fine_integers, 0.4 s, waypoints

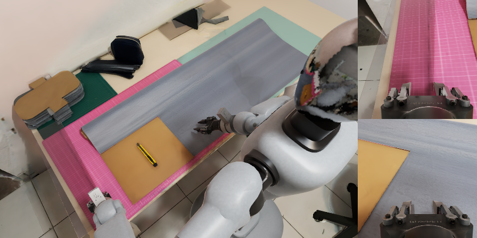R 358 -7 59, 67 21 -71, 31 -95 0, 41. L 401 569 17, 59 13 -80, 2 -99 -15, 46. Camera -2 428 1053, 39 -34 -86, -65 -76 0
35827,-657,5873,-27667,-4387,-11469,4145,40147,56892,1732,-28420,473,-9295,4569

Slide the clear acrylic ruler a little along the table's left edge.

35805,-661,5848,-27662,-4389,-11494,4158,39855,58719,1738,-28364,414,-9168,4670
